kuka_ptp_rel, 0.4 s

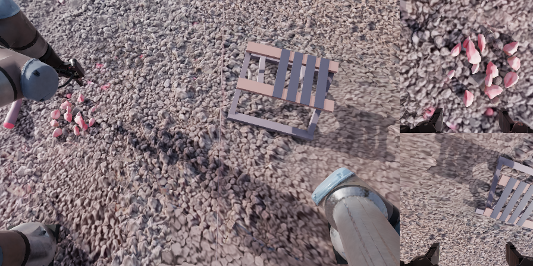R joints 44 -125 110 -94 -70 -42, 380 -539 418, 47 2 -88, -2 100 1, 88. L joints 65 -83 119 -125 -90 -37, 483 397 102, 0 0 -100, -22 97 0, 77. Camera 66 -5 764, 34 -2 -94, -3 -100 1

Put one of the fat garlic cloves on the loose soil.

L: PTP_REL {A1 -0.09, A2 2.07, A3 1.43, A4 -3.52, A5 0.07, A6 5.35}
L: GRIP(32.4)
